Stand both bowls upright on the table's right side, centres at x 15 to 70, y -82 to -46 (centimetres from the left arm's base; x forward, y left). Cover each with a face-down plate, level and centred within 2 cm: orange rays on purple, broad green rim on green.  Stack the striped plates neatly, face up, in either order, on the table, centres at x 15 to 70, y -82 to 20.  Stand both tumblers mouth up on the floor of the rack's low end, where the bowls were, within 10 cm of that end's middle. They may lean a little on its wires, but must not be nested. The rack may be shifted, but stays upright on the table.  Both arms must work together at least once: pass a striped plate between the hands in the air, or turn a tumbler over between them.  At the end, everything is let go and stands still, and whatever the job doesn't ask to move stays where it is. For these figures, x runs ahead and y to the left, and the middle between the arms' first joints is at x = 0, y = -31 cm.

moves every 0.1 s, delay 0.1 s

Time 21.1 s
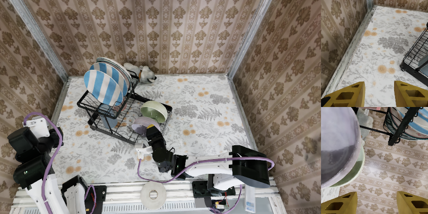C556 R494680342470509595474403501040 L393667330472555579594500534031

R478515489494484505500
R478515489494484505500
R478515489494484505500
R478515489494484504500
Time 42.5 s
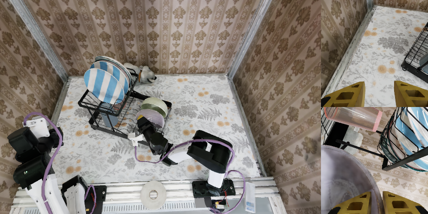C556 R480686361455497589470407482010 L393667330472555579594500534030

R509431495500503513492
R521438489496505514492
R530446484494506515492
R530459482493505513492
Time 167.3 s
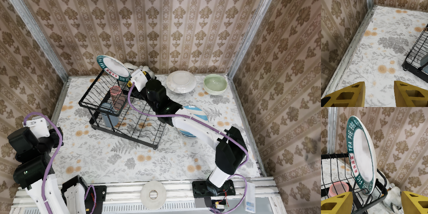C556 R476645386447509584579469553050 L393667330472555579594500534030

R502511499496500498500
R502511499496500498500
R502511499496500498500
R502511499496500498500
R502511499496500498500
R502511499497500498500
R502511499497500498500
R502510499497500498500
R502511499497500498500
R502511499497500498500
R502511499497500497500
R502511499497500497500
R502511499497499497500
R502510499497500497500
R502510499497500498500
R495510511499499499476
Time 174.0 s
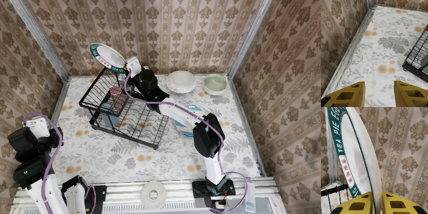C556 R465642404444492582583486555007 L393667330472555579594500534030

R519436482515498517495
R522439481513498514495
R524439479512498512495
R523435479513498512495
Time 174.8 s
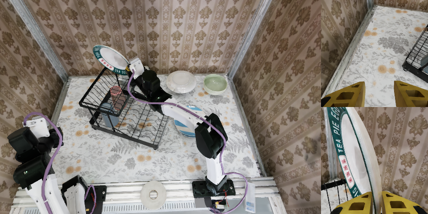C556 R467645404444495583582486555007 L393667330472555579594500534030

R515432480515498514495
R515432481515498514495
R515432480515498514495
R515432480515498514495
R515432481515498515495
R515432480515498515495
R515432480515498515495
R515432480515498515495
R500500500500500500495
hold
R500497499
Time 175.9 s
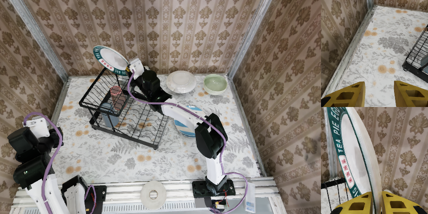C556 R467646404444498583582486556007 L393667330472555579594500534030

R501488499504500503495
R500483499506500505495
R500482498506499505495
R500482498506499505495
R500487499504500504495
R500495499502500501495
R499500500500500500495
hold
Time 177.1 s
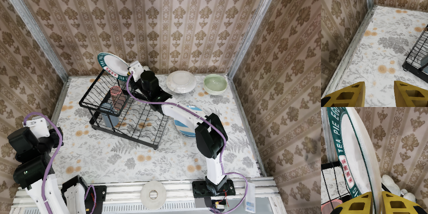C556 R469654405446509583582484555007 L393667330472555579594500534030

R497482498506498506495
R496482498506498506495
R496482498506498506495
R496482498506498506495
R496482498506498506495
R496482498506498506495
R496482498506498506495
R497482498506498505495
R497482499506498505495
R498484499506499505495
R497486499505499504495
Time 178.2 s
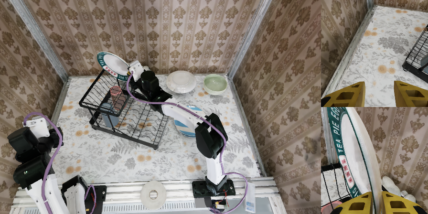C556 R468653405445508583582484555007 L393667330472555579594500534030

R498487499505499504495
R499488499504499504495
R499488499504499504495
R498488499504499504495
R498488499504499504495
R499488499504499504495
R499488499504499504495
R498488499504499504495
R498488499504499504495
R498488499504499504495
R498488499504499504495
R498483500507499506495
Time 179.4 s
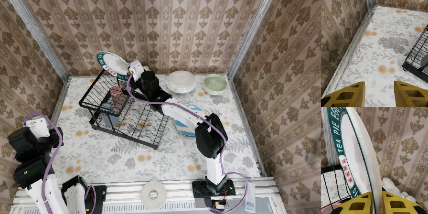C556 R468652405445506583582484555007 L393667330472555579594500534030

R498479500509499509495
R498478500508500508495
R498480501507500507495
R499482502506502505495
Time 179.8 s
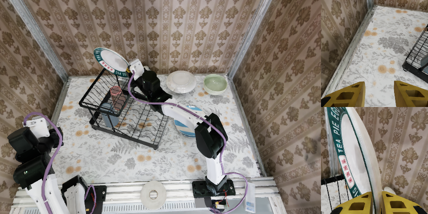C556 R467647404443497582582486556007 L393667330472555579594500534030

R499482502505502505495
R499481503505502505495
R498478502505502505495
R498475502506502506495
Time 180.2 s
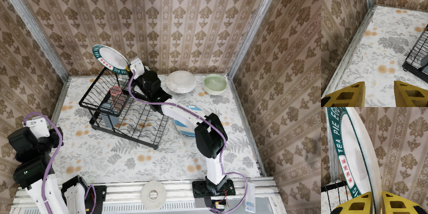C556 R467644404443493582582487556007 L393667330472555579594500534030

R499471501507503506495
R499467500508503507495
R499465500508503508495
R501465499509503507495
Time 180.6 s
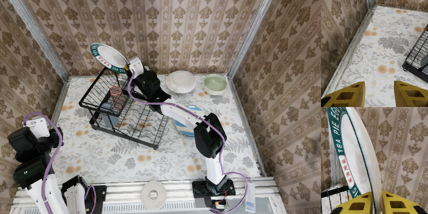C556 R466641403442489581582487556007 L393667330472555579594500534030

R504466499508503507495
R507478498504504503495
R510488498501504499495
R515491496499503497495
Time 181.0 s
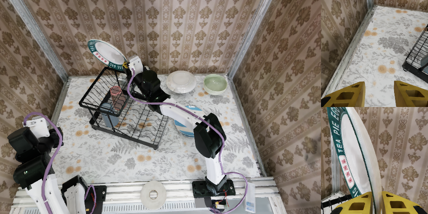C556 R465637403442483580582488556007 L393667330472555579594500534030

R520494494498503495495
R530492488498503494495
R539486485498503494495
R550477482500503495495
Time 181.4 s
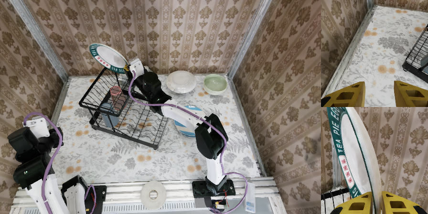C556 R467641401441489580581487557007 L393667330472555579594500534030

R556471481501504496495
R557473479502504496495
R554478478501504496495
R545487480500503495495
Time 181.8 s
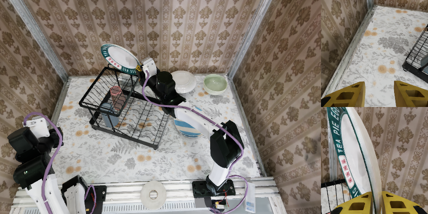C556 R482637397442490581581485556007 L393667330472555579594500534030

R543494481499502494495
R544499482498502493495
R542501483497502493495
R545500485498504492495
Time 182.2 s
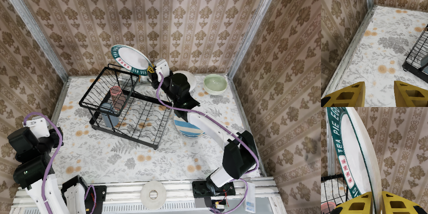C556 R495635392442491581581483556007 L393667330472555579594500534030

R547499485499504492495
R544500486499504492495
R542501500503506490495
R539503513508507488495
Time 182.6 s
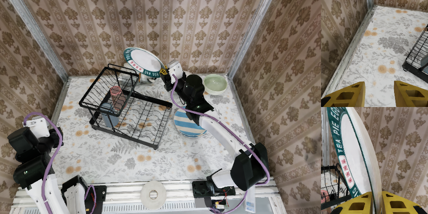C556 R508634390444493583582479554007 L393667330472555579594500534030

R530505515508506488495
R527511521508508487495
R524514526508508485495
R521516528508508486495
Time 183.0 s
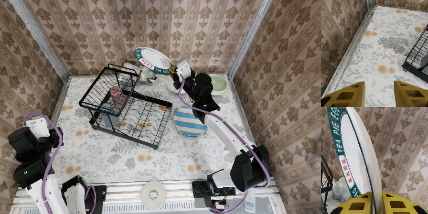C556 R517635394448492585582468548007 L393667330472555579594500534030

R528520531507510484495
R532519531508511483495
R531514527509511484495
R534513526509511483495
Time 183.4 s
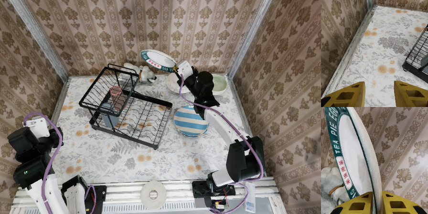C556 R524641403452493587579454540007 L393667330472555579594500534030

R536514525510511482495
R535513523509511483495
R537516523508511482495
R538518523508511482495
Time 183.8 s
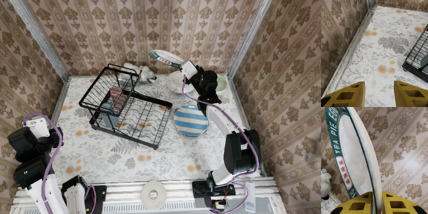C556 R533645411458492591574440529007 L393667330472555579594500534030

R536517521507510483495
R539518520507511482495
R541519519507512481495
R538517517506511482495
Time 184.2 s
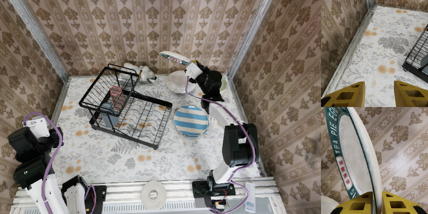C556 R544650417464491593566427519007 L393667330472555579594500534030

R540519516506511482495
R542520515506512481495
R540519514505511482495
R542521512505511481495
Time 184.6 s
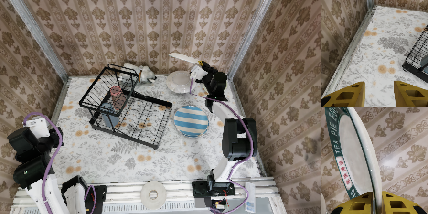C556 R554655422470490595555417509007 L393667330472555579594500534030

R544522511504512481495
R542520510504511482495
R543521508504512481495
R545522507504512481495
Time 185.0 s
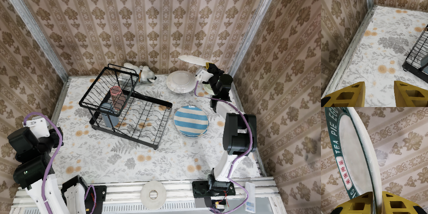C556 R566661426476489597542409500007 L393667330472555579594500534030

R543521506503511481495
R545523505502512481495
R546524503502512481495
R543522502502511481495
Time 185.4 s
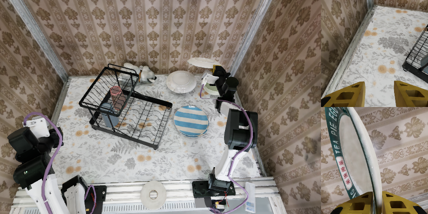C556 R578666427482489598526404494007 L393667330472555579594500534030

R544525500502512481495
R544527499501512481495
R537525498501510483495
R530530498500509486495
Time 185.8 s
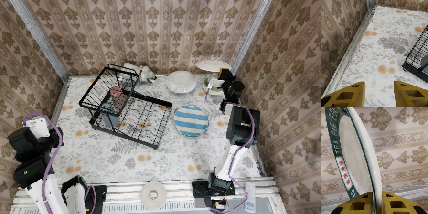C556 R590672428488488599510401489007 L393667330472555579594500534030

R523531498500508489495
R517526499500506492495
R512526499499505494495
R511522498500505496495
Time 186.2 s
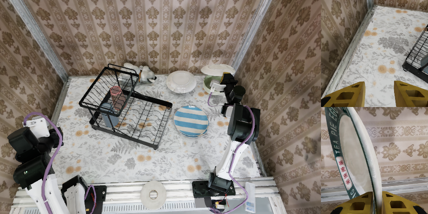C556 R595680428491488599501401488007 L393667330472555579594500534030

R510521498500505496495
R510518499499505497495
R511518499499505497495
R511517499499505498495
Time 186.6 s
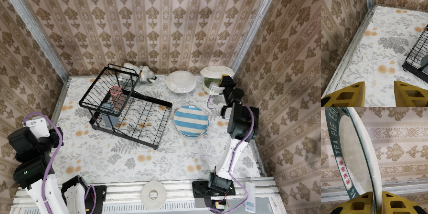C556 R595684427491487599500401487007 L393667330472555579594500534030

R510518499499505498495
R510518499498505498495
R511518501495505500495
R512518503493505502495
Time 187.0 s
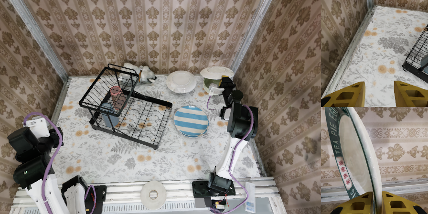C556 R595686427490486599499401486007 L393667330472555579594500534030

R512517503492506503495
R512517503492506503495
R512517503492506503495
R512516503493505502495
